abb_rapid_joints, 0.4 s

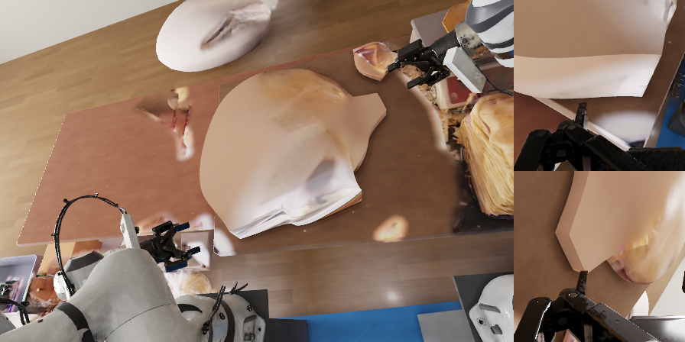R joints -64 62 59 -119 2 152 -13, 604 -217 141, 15 77 -62, 15 61 78, 87. L joints -58 -42 134 -154 -15 136 -40, 234 418 95, 39 -79 -48, -85 -50 12, 87. Camera -3 -2 856, 46 25 -85, -3 -95 -30
T_ROB_R: MoveAbsJ [-63.8,62.2,58.5,-118.7,2.5,151.9,-12.6], vmax, fine, tool0;
T_ROB_R: g_MoveTo 87.3;
T_ROB_L: MoveAbsJ [-58.4,-42.4,134.5,-153.9,-15.2,136.5,-40.0], vmax, fine, tool0;
T_ROB_L: g_MoveTo 87.5;

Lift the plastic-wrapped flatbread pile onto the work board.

T_ROB_R: MoveAbsJ [-64.7,61.5,58.6,-118.9,2.1,150.9,-13.2], vmax, fine, tool0;
T_ROB_R: g_MoveTo 87.8;
T_ROB_L: g_MoveTo 87.8;
